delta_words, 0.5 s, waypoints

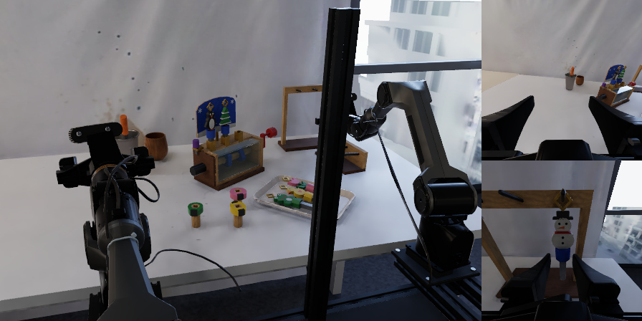R 307 412 1342, -26 12 96, 97 2 26, 39. L -261 307 719, -37 11 92, 93 -2 37, 100. Camera 528, 0 40 92, 100 0 0

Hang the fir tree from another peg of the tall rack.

R left 53 up 13 near 84 tipnear 2 ccw 5 open 1 L right 0
